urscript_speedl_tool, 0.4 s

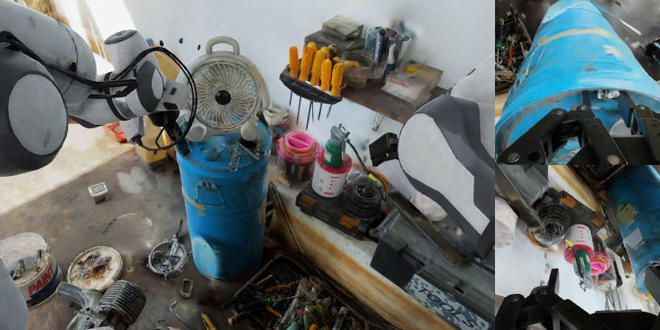R 290 411 471, -5 87 49, -100 -2 -6, 88. L -164 594 730, 24 96 16, -47 -3 88, 34. Camera 1150, 2 67 74, 100 -2 0

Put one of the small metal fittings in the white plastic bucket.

speedl(in_tool([0.000, 0.000, 0.000, 0.00, 0.00, 0.00]), a=5) # right
rq_move(0) # right
speedl(in_tool([-0.001, -0.002, -0.001, 0.00, 0.01, -0.01]), a=5) # left
rq_move(255) # left
